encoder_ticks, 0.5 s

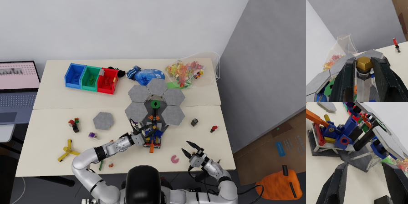R joints 26 -96 14 0 32 -61 -2, 244 -200 147, 69 71 -14, 61 -47 64, 43. L joints -83 64 -80 -20 -54 -13 8, 309 -39 238, 48 -88 7, -74 -44 -50, 20. Camera -16 -21 1102, 47 -2 -88, -1 -100 1
2341,950,2202,2049,2415,1358,2026,43,1109,2777,1140,1818,1432,1895,2134,20

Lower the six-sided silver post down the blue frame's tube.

2341,950,2202,2049,2415,1358,2026,43,1162,2666,1192,1814,1291,1964,2349,0
